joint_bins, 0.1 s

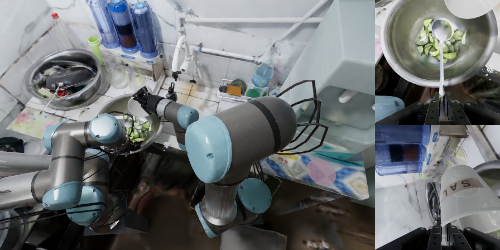R joints 110 -78 137 -217 -63 269, 424 141 251, 61 71 -34, -34 -15 -93, 10. L joints 7 -143 140 -83 -77 -266, 207 180 180, 21 9 -97, 5 -100 -8, 12. Camera -131 -43 930, 51 -4 -86, -6 -100 1

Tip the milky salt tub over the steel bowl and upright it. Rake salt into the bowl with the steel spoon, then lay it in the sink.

133 139 121 116 122 135 0 140 130 129 121 128 140 0
